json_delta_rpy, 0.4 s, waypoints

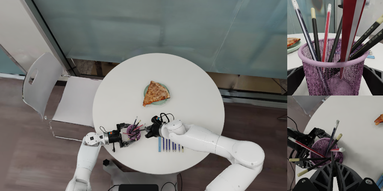R 413 -16 160, 29 59 -75, 62 -72 -33, 6. L 416 64 52, 23 -96 -16, -97 -24 0, 86. Camera 43 -29 1296, 46 2 -89, 1 -100 -2

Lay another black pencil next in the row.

{"right": {"position": {"x": -11.4, "y": -41.7, "z": 121.6}, "rotation": {"roll": -1.0, "pitch": -2.9, "yaw": -5.1}, "grip": 0.00}, "left": {"position": {"x": 0.0, "y": 0.1, "z": 0.0}, "grip": 0.42}}
